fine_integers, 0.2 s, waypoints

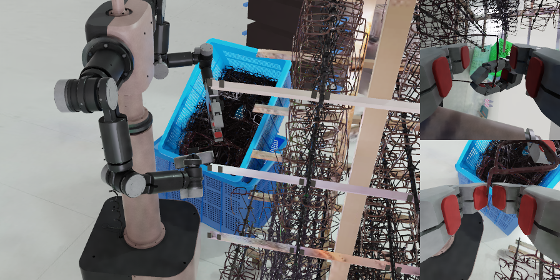R 243 37 671, -8 82 -57, 98 18 13, 9. L 330 119 747, 23 -93 -29, -1 -30 96, 74. Camera 448 -1503 1821, -8 82 -56, 100 10 0
24264,3671,67105,-14262,-18372,-8908,900,33045,11915,74734,18603,1586,2250,7367

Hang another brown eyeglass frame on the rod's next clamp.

25061,2576,67056,-14042,-18434,-8935,774,33196,13188,74592,18706,1524,2235,7408
